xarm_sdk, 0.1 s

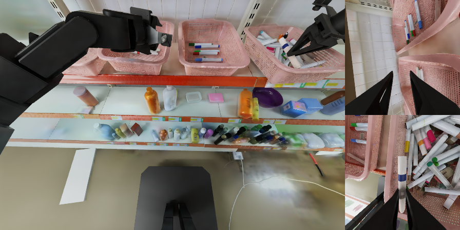R 583 -377 124, 26 25 -93, 18 -96 -20, 13. L 647 77 153, 80 -49 -35, -32 15 -94, 37. Base. Camera 218 26 338, 50 0 -87, 1 -100 0
right.set_servo_cartesian([583.0, -376.6, 123.5, -167.7, -17.4, 7.1])
right.set_gripper_position(114)
left.set_servo_cartesian([647.0, 77.2, 153.0, -110.5, -2.2, -120.6])
left.set_gripper_position(315)
base.move(0.0, 0.0, 0.0)

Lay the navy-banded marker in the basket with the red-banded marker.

right.set_servo_cartesian([583.5, -376.9, 125.6, -167.7, -17.6, 7.0])
right.set_gripper_position(0)
left.set_servo_cartesian([646.9, 77.1, 153.3, -110.5, -2.2, -120.6])
left.set_gripper_position(325)
